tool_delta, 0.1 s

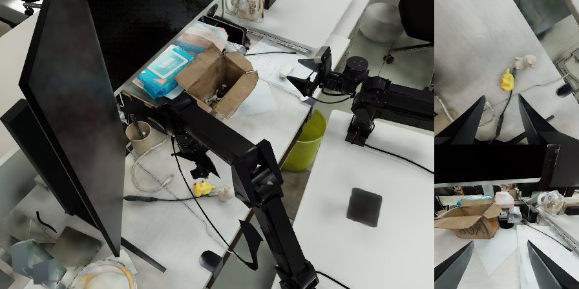R 255 836 913, -87 9 49, 49 4 87, 87. L -44 883 572, 19 98 2, 38 -5 -92, 57. Camera 990, 0 81 59, 100 0 0

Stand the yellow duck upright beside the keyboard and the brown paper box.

R500500500 L488508526491498516501
